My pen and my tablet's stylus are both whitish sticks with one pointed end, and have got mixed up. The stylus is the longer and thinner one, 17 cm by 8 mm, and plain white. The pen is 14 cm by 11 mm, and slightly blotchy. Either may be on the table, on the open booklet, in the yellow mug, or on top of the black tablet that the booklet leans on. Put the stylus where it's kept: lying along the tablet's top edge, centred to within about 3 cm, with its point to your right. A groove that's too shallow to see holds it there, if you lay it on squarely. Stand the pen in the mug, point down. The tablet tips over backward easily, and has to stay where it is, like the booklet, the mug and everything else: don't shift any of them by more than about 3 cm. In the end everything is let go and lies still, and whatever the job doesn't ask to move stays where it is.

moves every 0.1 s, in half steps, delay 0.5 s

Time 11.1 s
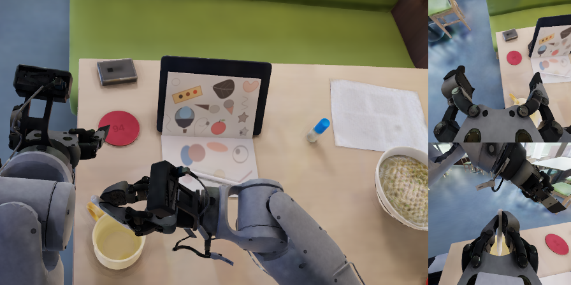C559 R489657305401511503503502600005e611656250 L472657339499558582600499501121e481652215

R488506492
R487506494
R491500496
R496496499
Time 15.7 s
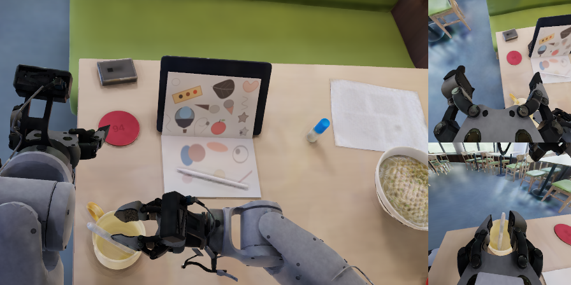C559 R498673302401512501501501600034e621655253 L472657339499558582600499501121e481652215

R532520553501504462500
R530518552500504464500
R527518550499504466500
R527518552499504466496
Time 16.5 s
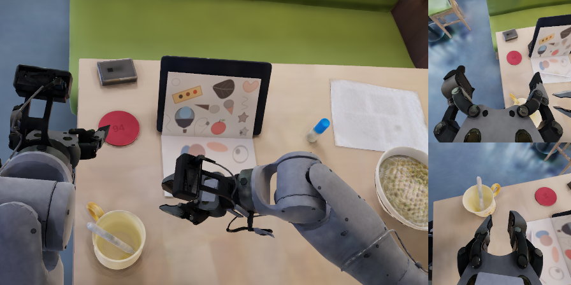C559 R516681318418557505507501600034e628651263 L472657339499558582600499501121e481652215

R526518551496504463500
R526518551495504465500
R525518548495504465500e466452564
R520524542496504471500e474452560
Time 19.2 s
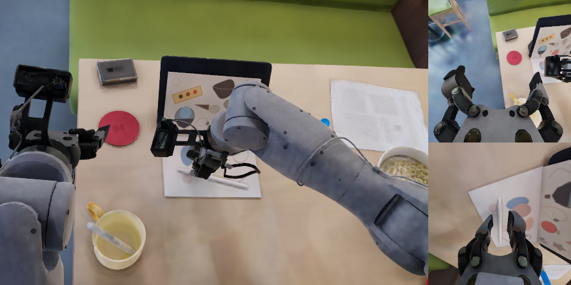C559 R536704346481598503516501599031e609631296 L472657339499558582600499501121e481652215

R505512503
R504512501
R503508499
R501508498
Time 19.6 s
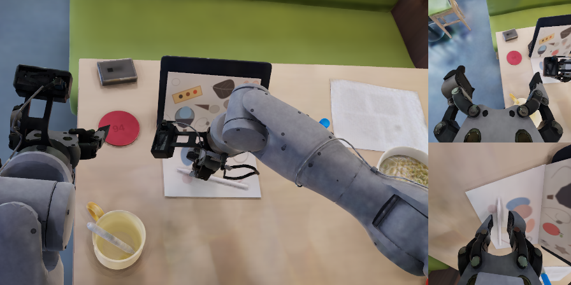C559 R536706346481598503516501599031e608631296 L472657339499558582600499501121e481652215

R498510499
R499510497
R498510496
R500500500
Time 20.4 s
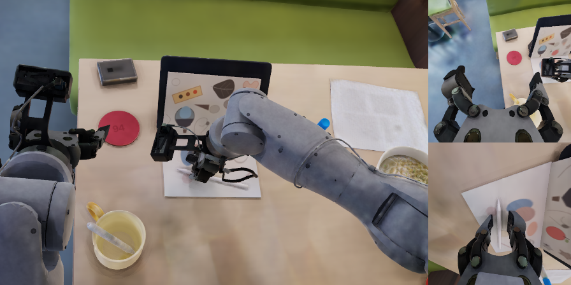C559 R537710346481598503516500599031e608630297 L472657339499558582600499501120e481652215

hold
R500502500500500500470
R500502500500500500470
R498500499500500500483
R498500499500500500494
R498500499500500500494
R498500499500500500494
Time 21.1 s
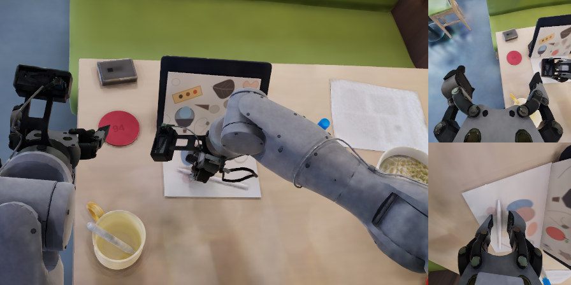C559 R537710346481598502516501599031e608630297 L472657339499558582600499501120e481652215

hold
hold
hold
hold
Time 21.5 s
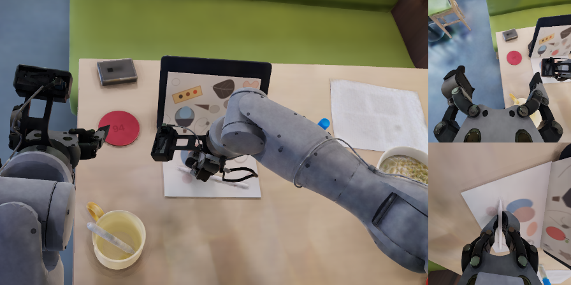C559 R537710346481598502516501599007e609630297 L472657339499558582600499501120e481652215

R500466507502504501494
R501430513503506502494
R501424530508518510494
R504440541510530517494
R510458538509534518494
R510466536509534518494
R511470534508534517494e535500495
R511470534507534519494e532500495
R511470537508532517494
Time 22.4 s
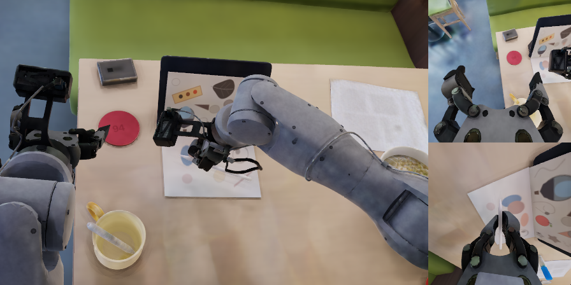C559 R536698349477597507526499597007e612629298 L472657339499558582600499501120e481652215

R510470536507532519494
R509470533507532522494
R512472532506532523494
R511476529503532524494
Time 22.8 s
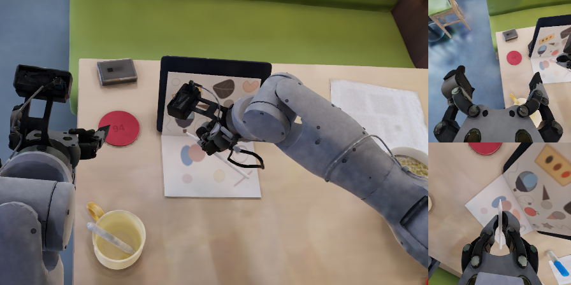C559 R537691356468593520550498587007e619630296 L472657339499558582600499501120e481652215

R511476529502532523494
R510476528502532523494
R510476528503530524494
R509480526502530526494
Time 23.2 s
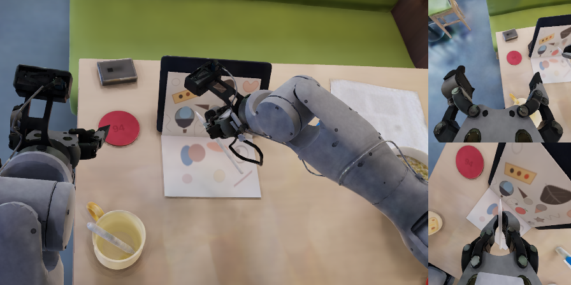C559 R538686363462587532567502574007e623632294 L472657339499558582600499501120e481652215

R511480527499530526494
R509482526499530526494
R508480524499530526494
R505484521498528528494
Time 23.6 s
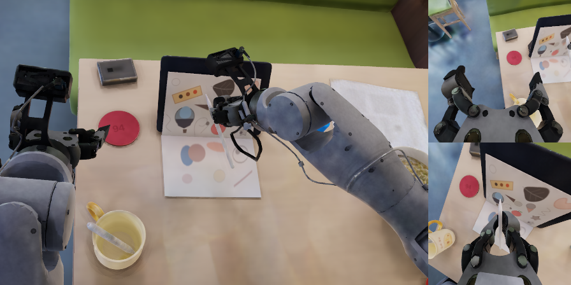C559 R540680369456578544582515555007e626635290 L472657339499558582600499501120e481652215

R507482522497528529494
R507484522495528528494
R506482523495528528494
R507482522495528528494e464524471
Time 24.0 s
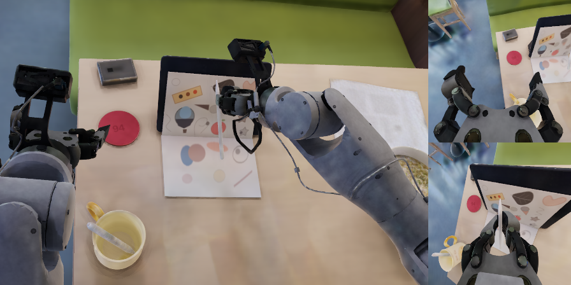C559 R542676375454570555588531535007e626640285 L472657339499558582600499501120e481652215

R509484523494528530494e461524471
R507486522494528530494
R507486522493528529494
R507488519490526529494
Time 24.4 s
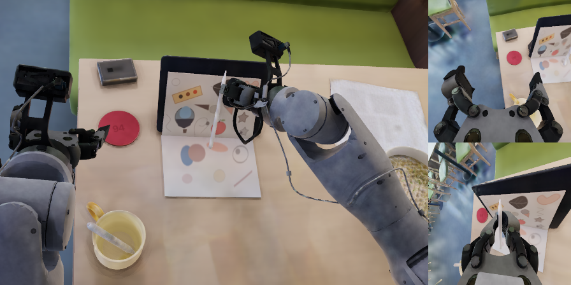C559 R543673379453562562586547519007e623644280 L472657339499558582600499501120e481652215

R508488520491526530494
R511490519491528528494
R510494517491528528494
R506492516491528528494
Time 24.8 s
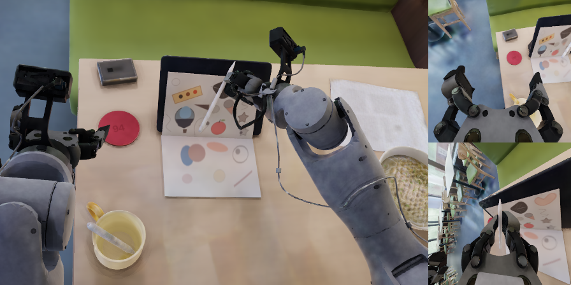C559 R545669385454554570575566498007e615648275 L472657339499558582600499501120e481652215

R507496514488528528494
R507494514488528528494
R509496516488530525494e432492486
R508496513487530523494e430486489
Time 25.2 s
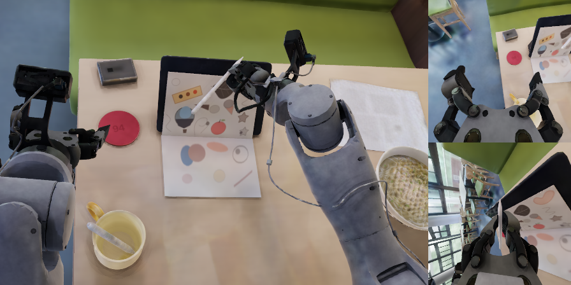C559 R547667389458550576558579480007e607650271 L472657339499558582600499501120e481652215

R505496513487532523494
R507494514486534517494
R504494512484534513494
R503492514483532503494
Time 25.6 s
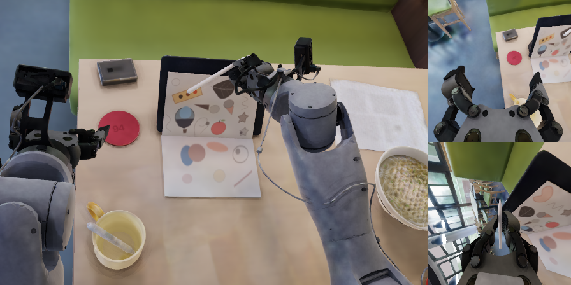C559 R549666392465548580537586464007e596650268 L472657339499558582600499501120e481652215

R503494514480530494494e456460533
R500496514481522489494e470462540
R499498516485516487494
R498504513488514489494
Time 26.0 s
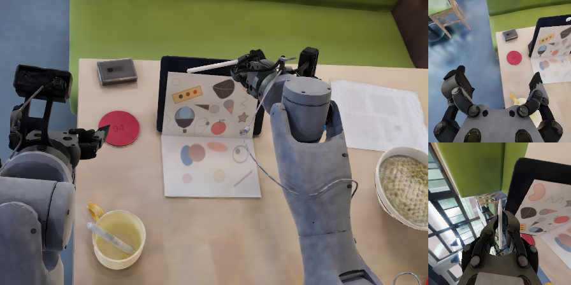C559 R552666394477552582518585451007e584647267 L472657339499558582600499501120e481652215

R494508508490510493494
R496508507492506494494e500484524
R500508507492506494494e506484526
R508508510492508490494
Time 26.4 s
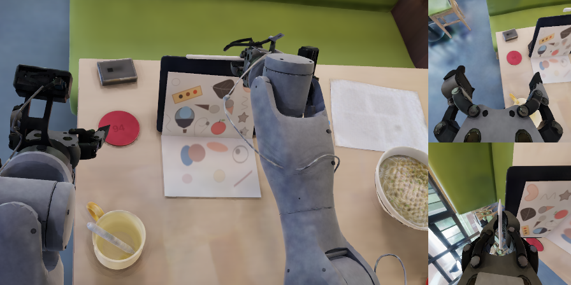C559 R553666397496564577508577437007e574639272 L472657339499558582600499501120e481652215

R503508509493508493494
R497502505
R498498503
R501498503
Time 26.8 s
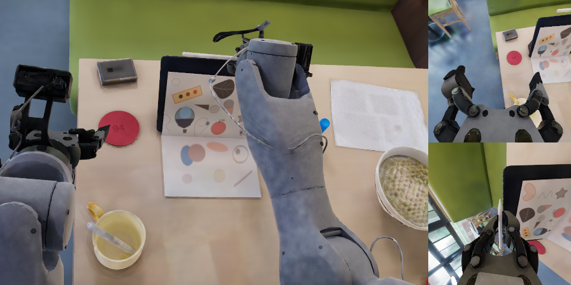C559 R553669398507570571507570429007e571633278 L472657339499558582600499501120e481652215

R501498503
R502496501
R502496501
R502498501
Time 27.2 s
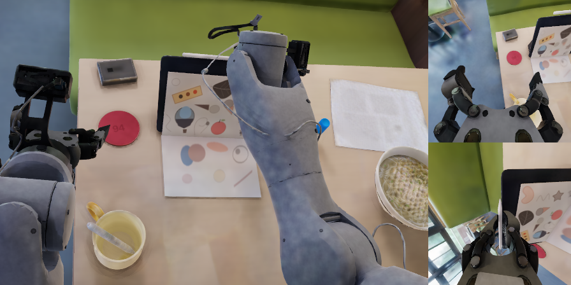C559 R553670399512573567507567426007e570630282 L472657339499558582600499501120e481652215

hold
hold
R501502503
R501504503499502497494
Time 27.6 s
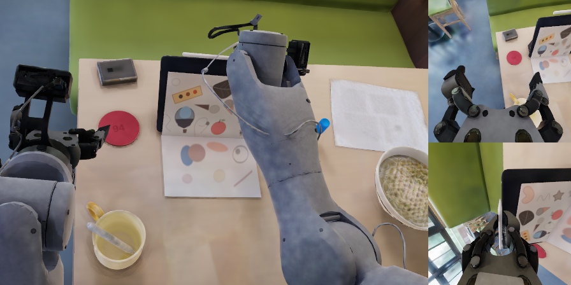C559 R553670399512573567507567426007e570629282 L472657339499558582600499501120e481652215

R499504504
R495506504501502496494
R497506505
R496508502499502497494e514500515
R498504503e517502514
R506502506502502494494
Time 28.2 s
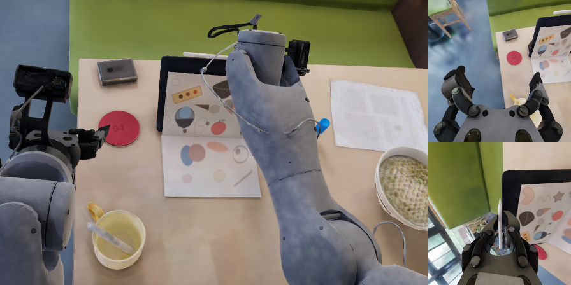C559 R554671400513573567507567426007e570629282 L472657339499558582600499501120e481652215

R504502505
R499502504
R500500500
R500500500
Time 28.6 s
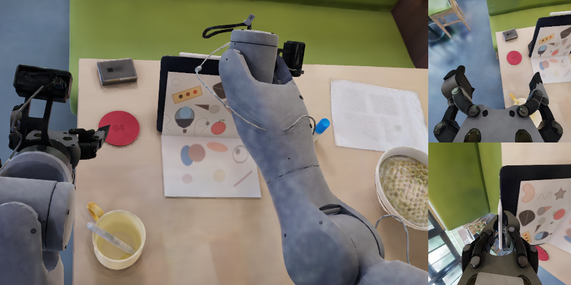C559 R552672400515573567506567426007e571628284 L472657339499558582600499501120e481652215

hold
hold
hold
R501502498
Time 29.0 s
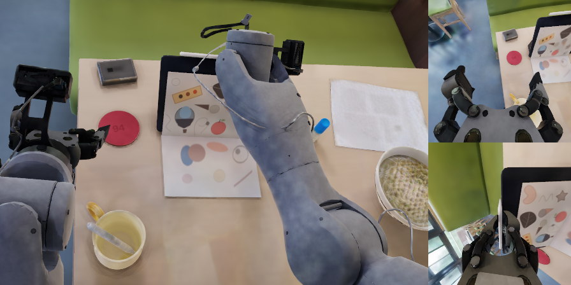C559 R552672401518572567507567426007e572627285 L472657339499558582600499501120e481652215

R503502499
hold
R503500499500498500494
R503502499e519512503
R503504502e520510506
R500500500500500500494
R500500500500500500494
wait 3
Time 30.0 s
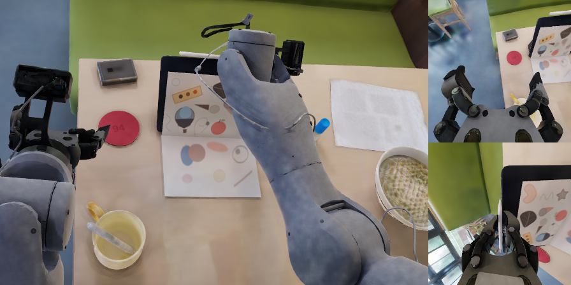C559 R552672401516572567507567426007e573628286 L472657339499558582600499501120e481652215

hold
R501502498501498498494
hold
Re513504506
Re513502506
R500500500500500500494
R500500500
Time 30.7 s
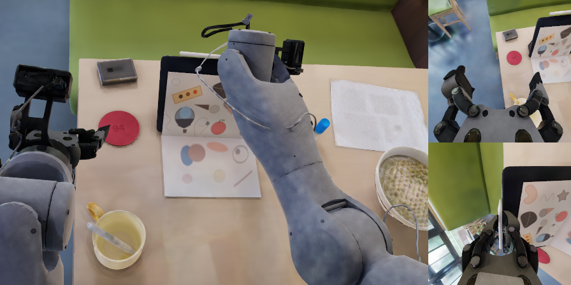C559 R552672401516572568507567427007e574629286 L472657339499558582600499501120e481652215

R496498499
hold
hold
hold
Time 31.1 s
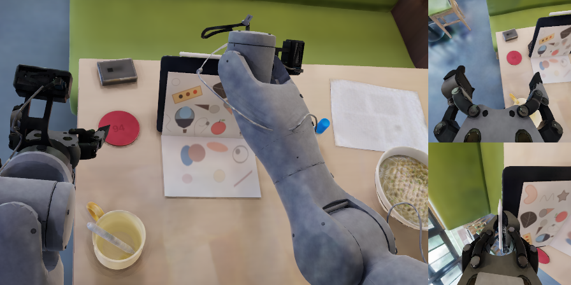C559 R552672401516572568508568427007e575629286 L472657339499558582600499501120e481652215

R498498499500500500514
R500496500501500498506
hold
hold
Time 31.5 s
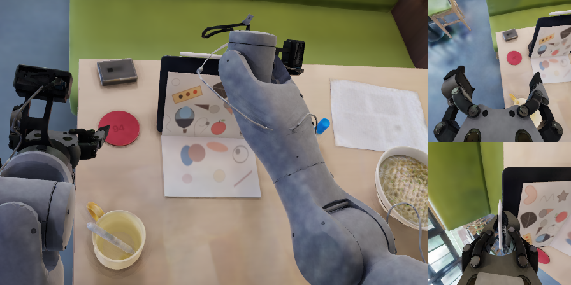C559 R552672401516572568507568427007e575629286 L472657339499558582600499501120e481652215

hold
hold
hold
R501494498
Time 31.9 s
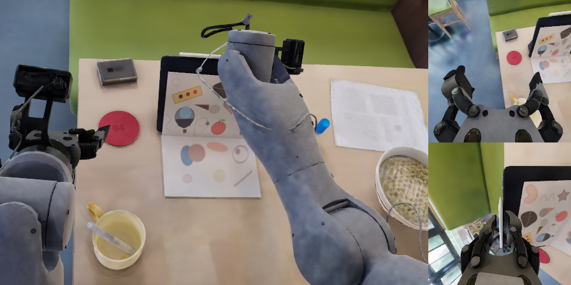C559 R552672401516572568508568427015e575629286 L472657339499558582600499501120e481652215

R501488496
R510470490511500502500e521532480
R516456484521498505500e534554465
R518474488516498498500
R507496493
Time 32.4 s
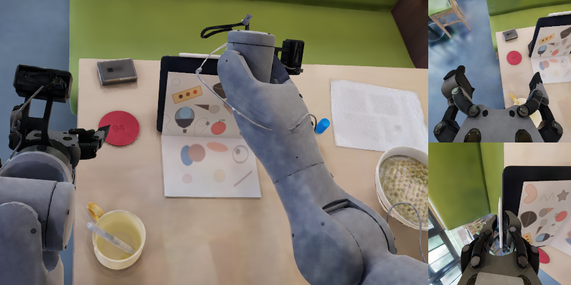C559 R552672401517572568508568427013e576630286 L472657339499558582600499501120e481652215

hold
hold
hold
hold
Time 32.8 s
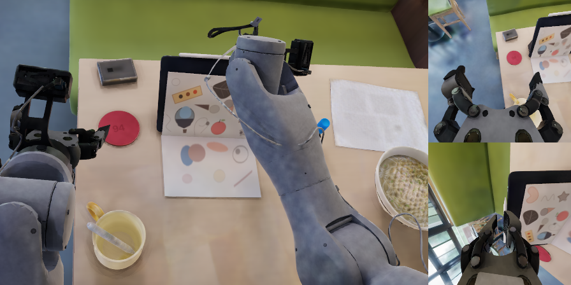C559 R554666399515566573507573432013e579635282 L472657339499558582600499501120e481652215

R507486490509500501500
R512474479515500503500
R522470464522500503512
R529466457527500504512
R531476458525500502529e556548449
R528486466519500501523e556536463
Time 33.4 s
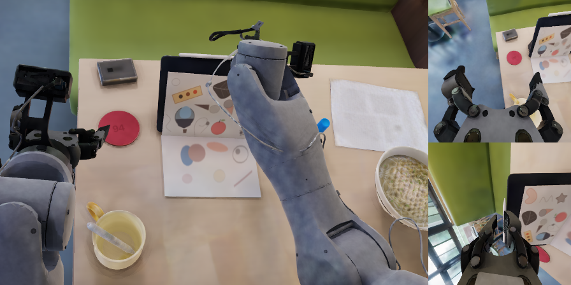C559 R555665398515564575507575434013e580638280 L472657339499558582600499501120e481652215

R526492472514498500513
R519492479512500501500
R512498486
R508496488504500501515
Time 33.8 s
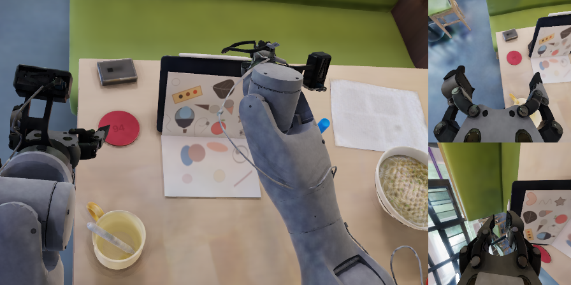C559 R559658391514552584505585447028e585646271 L472657339499558582600499501120e481652215

R510494490506500502515
R510496490507498500509
R508496491507498500500
R510496490
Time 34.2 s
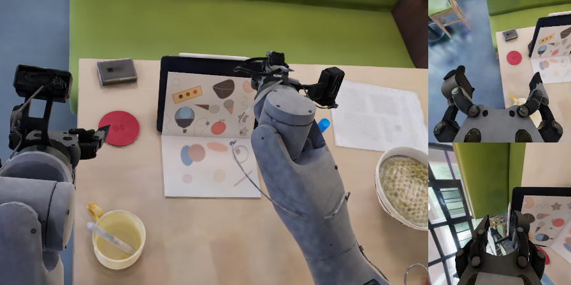C559 R563656386514543589505589456045e593651265 L472657339499558582600499501120e481652215

R510496490504500501500
R506498494
Re513502502
Re509500504
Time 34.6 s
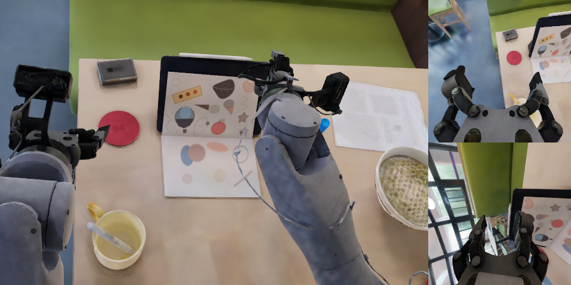C559 R565654385513540591505591459060e595652262 L472657339499558582600499501120e481652215

R499496502
R499496502
hold
hold
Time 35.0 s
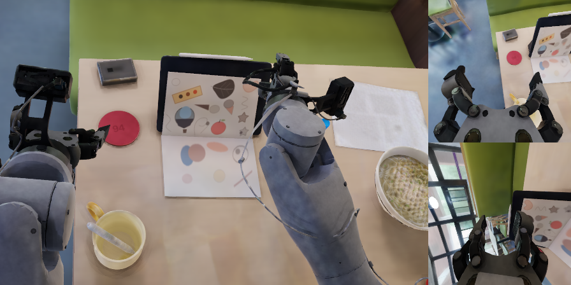C559 R567654383513537592505592462060e598653260 L472657339499558582600499501120e481652215

hold
hold
hold
hold
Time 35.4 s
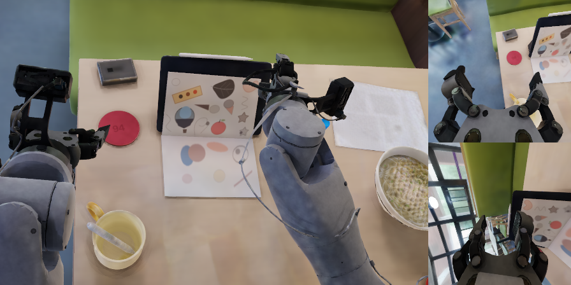C559 R567654383513537592505592462060e599654260 L472657339499558582600499501120e481652215

hold
hold
hold
hold
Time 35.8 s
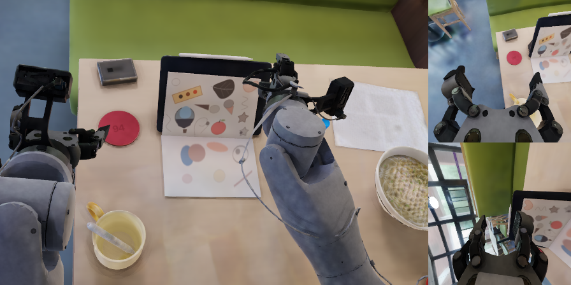C559 R567654383513537592505592462060e599653260 L472657339499558582600499501120e481652215

hold
hold
hold
hold
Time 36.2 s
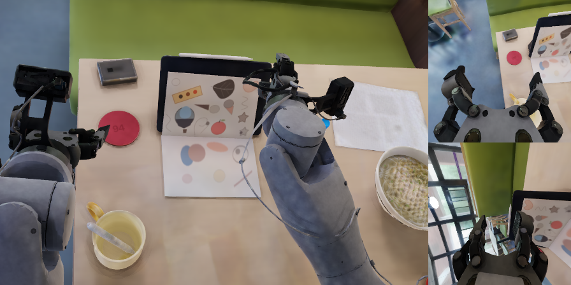C559 R567654383513537592505592462060e599653260 L472657339499558582600499501120e481652215

hold
